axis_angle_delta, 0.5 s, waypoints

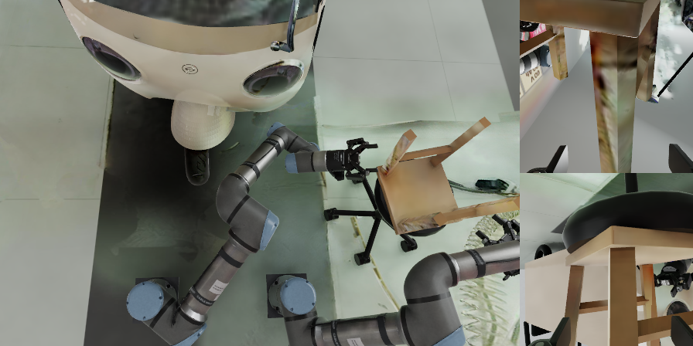R 202 -848 525, 78 57 -26, -58 81 4, 87. L 428 -515 532, -12 -86 50, 98 -16 -5, 88. Camera 7 6 1596, 32 -11 -94, -3 -99 10

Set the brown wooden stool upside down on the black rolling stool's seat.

right position: -2.1 -2.3 -1.6; rotation: 0.73 -0.02 0.68 0.5; gripper: 8.8
left position: 1.8 3.2 0.3; rotation: -0.63 -0.21 0.75 0.6
